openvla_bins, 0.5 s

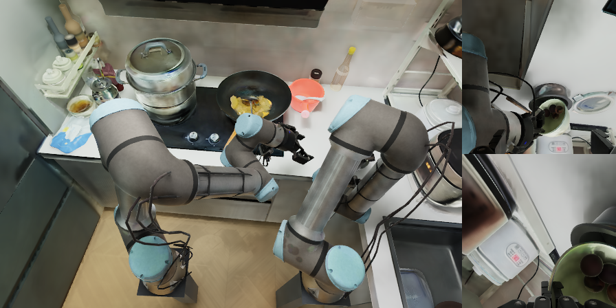R 558 -8 1095, 78 -31 54, -56 4 83, 5. L 279 -21 984, 76 21 61, -20 -82 53, 87. Camera 1031, 1 -55 -84

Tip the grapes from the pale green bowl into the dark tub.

126 130 126 137 135 123 0 128 128 128 128 128 128 254
